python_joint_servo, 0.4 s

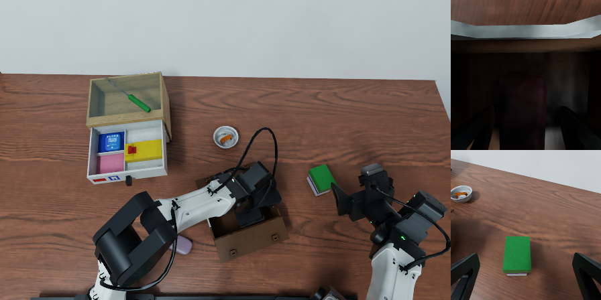R joints -40 66 32 -9 -50 -40, 297 -338 171, 86 27 -44, 33 -94 7, 90. L joints -51 118 77 -32 8 20, 264 -98 22, 9 -29 -95, -95 -32 1, 61. Camera 18 -35 879, 46 1 -89, 2 -100 -1
right.servo_j([-0.704, 1.148, 0.559, -0.164, -0.878, -0.700])
right.gripper.move(0.090)
left.servo_j([-0.896, 2.060, 1.345, -0.560, 0.132, 0.343])
left.gripper.move(0.061)

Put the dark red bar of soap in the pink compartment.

right.servo_j([-0.710, 1.348, 0.358, 0.188, -0.921, -0.670])
right.gripper.move(0.091)
left.servo_j([-0.896, 2.059, 1.352, -0.565, 0.130, 0.342])
left.gripper.move(0.062)
